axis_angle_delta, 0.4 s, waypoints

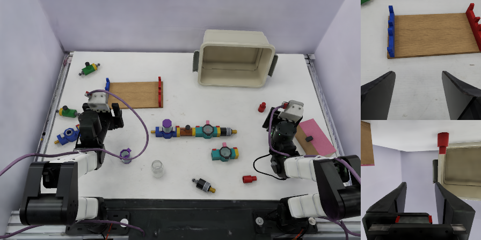R 351 -325 112, 94 -31 -16, 32 95 1, 51. L 369 290 117, 96 -7 -26, -5 -99 9, 62. Camera -184 49 954, 52 -1 -85, -1 -100 1

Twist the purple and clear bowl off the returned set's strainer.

right position: -1.0 14.7 -0.2; rotation: -0.05 0.18 0.98 29.2; gripper: 5.0
left position: -0.9 -5.7 4.1; rotation: -0.52 0.85 0.07 32.1; gripper: 6.2
